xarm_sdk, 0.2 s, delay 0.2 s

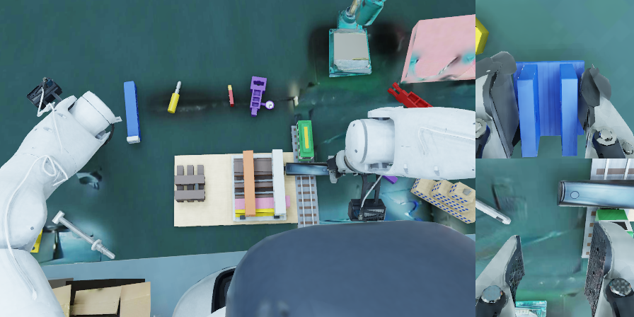R 366 -202 141, 1 0 -100, 4 100 0, 40. L 566 422 55, 35 35 -87, 69 -72 -1, 35. Camera 170 52 1050, 26 -2 -97, -7 -100 0
right.set_servo_cartesian([366.3, -202.4, 141.0, 180.0, 0.4, 177.5])
right.set_gripper_position(283)
left.set_servo_cartesian([565.9, 422.0, 54.6, -179.5, -29.9, 43.7])
left.set_gripper_position(245)

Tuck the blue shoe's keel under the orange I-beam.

right.set_servo_cartesian([366.3, -202.4, 141.0, 179.9, 0.5, 177.4])
right.set_gripper_position(280)
left.set_servo_cartesian([556.7, 396.4, 105.0, -180.2, -30.3, 37.0])
left.set_gripper_position(0)
